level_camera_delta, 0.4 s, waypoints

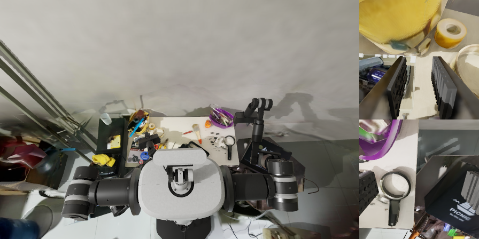R 410 1184 656, -1 100 5, 100 0 4, 80. L -262 1272 616, -27 65 71, 93 -1 36, 24. Camera 1327, -2 86 51, 100 2 0

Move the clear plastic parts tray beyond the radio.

L496524501499500501498
